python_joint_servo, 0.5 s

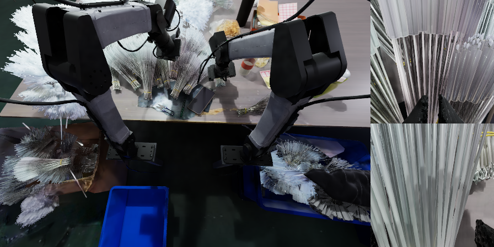R joints 21 108 68 -30 19 10, 402 -159 36, 42 -20 -89, 6 -97 24, 78. L joints -21 106 87 -45 4 -14, 418 75 126, 38 -23 -90, -18 -97 17, 12. Camera -87 0 553, 38 3 -92, 4 -100 -2
right.servo_j([0.360, 1.887, 1.194, -0.524, 0.335, 0.180])
right.gripper.move(0.078)
left.servo_j([-0.367, 1.858, 1.527, -0.781, 0.076, -0.250])
left.gripper.move(0.012)

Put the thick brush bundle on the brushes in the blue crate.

right.servo_j([0.360, 1.891, 1.186, -0.486, 0.314, 0.168])
left.servo_j([-0.363, 1.877, 1.506, -0.747, 0.075, -0.245])
